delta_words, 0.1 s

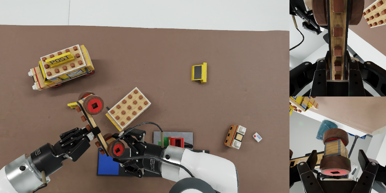R -80 604 -67, -89 41 18, -1 38 -93, 78. L -136 556 -11, 78 29 56, -52 79 32, 32. Camera 878, 2 99 15, 100 -2 0

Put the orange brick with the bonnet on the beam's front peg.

R right 18 up 10 near 4 tipaway 0 open 1 L left 14 down 6 away 4 tipaway 0 close 32
